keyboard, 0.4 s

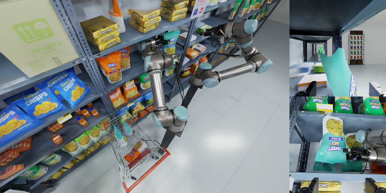R 470 451 971, -60 42 68, -75 1 -66, 79. L 239 626 1216, 88 0 48, 48 2 -88, 88. Camera 844, 0 81 59, 100 0 0

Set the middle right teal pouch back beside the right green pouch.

L> a1 s1
